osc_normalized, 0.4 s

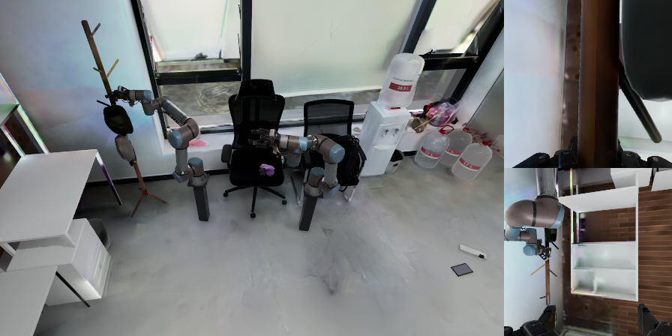R -397 18 1371, 8 100 3, -100 8 1, 87. L 61 1099 1297, -8 100 -2, -100 -8 -1, 37. Camera -1662 -99 2319, 73 6 -69, 10 -99 2

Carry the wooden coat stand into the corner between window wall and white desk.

[0.000, 0.000, 0.000, 0.000, 0.000, 0.000, -0.99, 0.189, -0.030, 0.002, 0.002, 0.001, -0.080, 1.00]
